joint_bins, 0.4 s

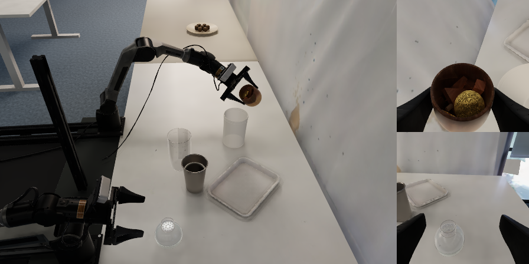R joints 0 1 -1 -6 20 6, 180 -291 172, 97 4 -26, 4 -100 0, 100. L joints 8 121 -93 95 -48 -30, 570 225 208, 71 -61 -36, -64 -34 -69, 74. Camera 299 -783 851, 6 77 -63, 100 -7 1

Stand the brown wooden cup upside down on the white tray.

143 206 81 149 131 128 255 126 132 123 128 126 180 87
